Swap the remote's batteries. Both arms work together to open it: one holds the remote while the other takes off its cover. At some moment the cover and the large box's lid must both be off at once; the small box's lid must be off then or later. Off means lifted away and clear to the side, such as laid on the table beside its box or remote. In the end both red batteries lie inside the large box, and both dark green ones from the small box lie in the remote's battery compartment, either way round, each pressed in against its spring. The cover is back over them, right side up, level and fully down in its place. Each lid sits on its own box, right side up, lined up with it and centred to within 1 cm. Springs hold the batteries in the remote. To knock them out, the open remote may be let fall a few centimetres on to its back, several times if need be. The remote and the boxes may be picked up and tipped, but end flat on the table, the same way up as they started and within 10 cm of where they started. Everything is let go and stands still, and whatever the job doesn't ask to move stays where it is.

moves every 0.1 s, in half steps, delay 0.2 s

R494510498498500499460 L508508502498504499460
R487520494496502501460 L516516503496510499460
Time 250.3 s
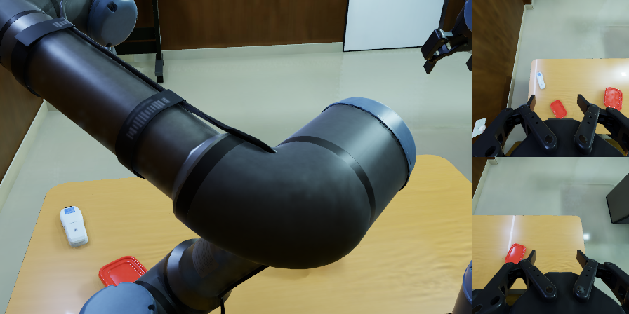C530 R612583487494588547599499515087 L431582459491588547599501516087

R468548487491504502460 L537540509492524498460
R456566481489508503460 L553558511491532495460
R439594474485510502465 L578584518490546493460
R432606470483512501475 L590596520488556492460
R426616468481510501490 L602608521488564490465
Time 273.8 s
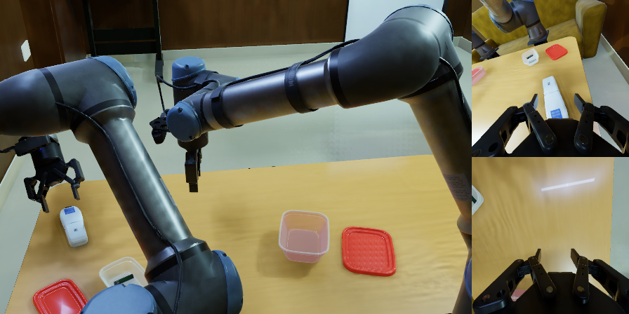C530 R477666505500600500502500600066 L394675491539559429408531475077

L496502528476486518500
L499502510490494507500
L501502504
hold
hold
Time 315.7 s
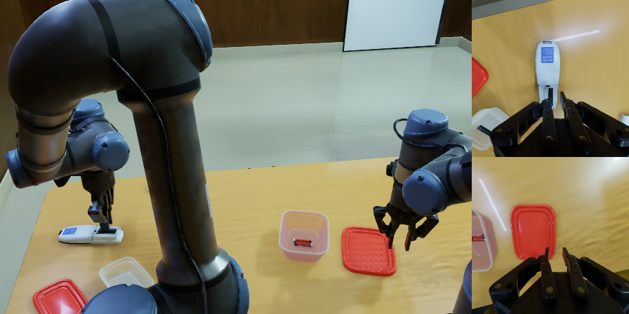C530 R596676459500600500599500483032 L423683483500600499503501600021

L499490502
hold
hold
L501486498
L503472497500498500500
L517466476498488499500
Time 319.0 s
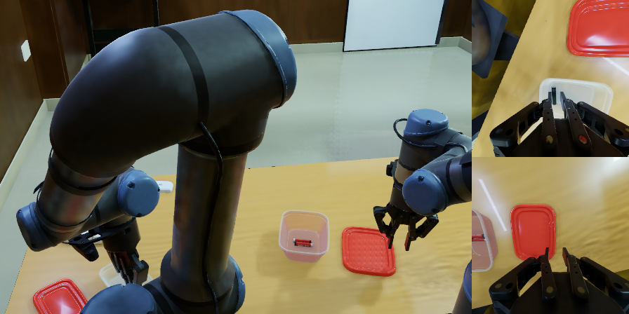C530 R596676459500600500599500483032 L450686432514598485433521571021

L493500508
L497502503507502506500
L500502500515502515500
L503504497523502521500
L504506495524500524500
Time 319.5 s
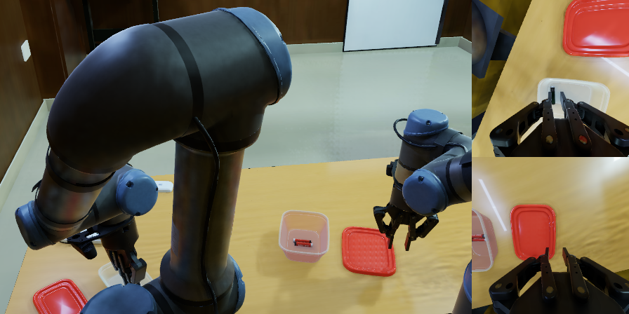C530 R596676459500600500599500483032 L449686433512598487433517572021

L504506495516500515500
L500500500500500500500
L500500500500500500500
hold
L494490507
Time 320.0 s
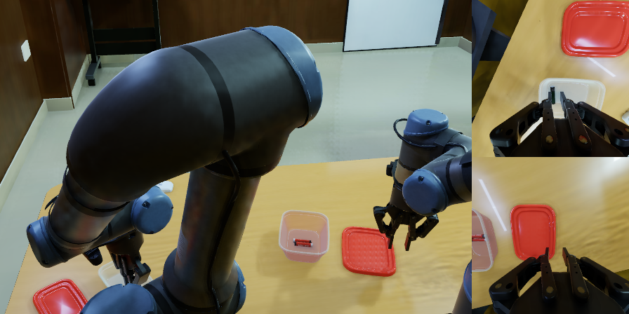C530 R596676459500600500599500483032 L449685433503600497432504573021

L494492507
L494494505
hold
hold
hold
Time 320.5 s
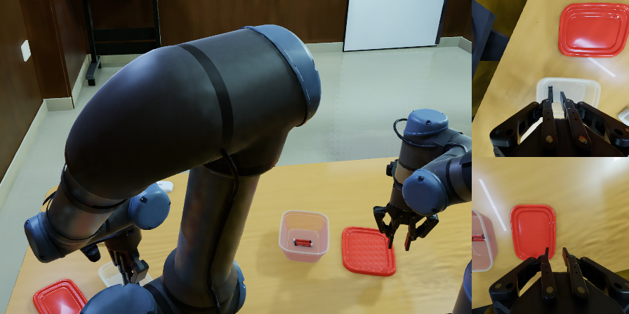C530 R596676459500600500599500483032 L448684434503600496432505573021

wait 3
L499488502
L499476502
L498456506
L500446506
L502458523505504504500
L503480538508508507500
L504504537507508506500
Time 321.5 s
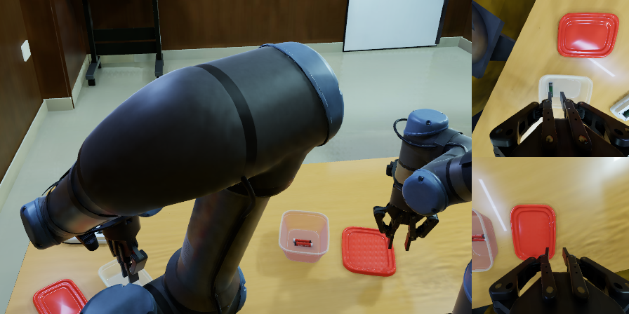C530 R596676459500600500599500483032 L448677435503600496432505574021

L502514521503504503500
L500514506
L501508502
hold
hold
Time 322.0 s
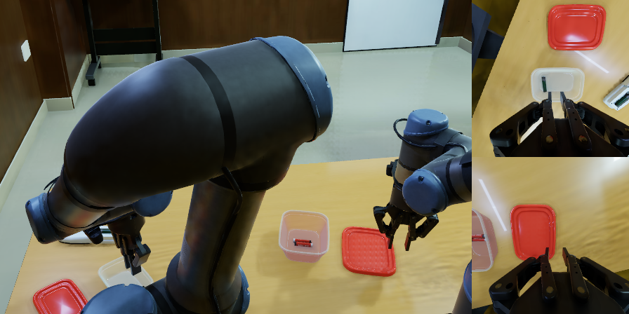C530 R596676459500600500599500483032 L448677440500600500435500576021

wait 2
L500500492495500496500
L500500485488498490500
L498504470478496481500
L498508462474494476500
L501526467480496482500
L506542481490498491500
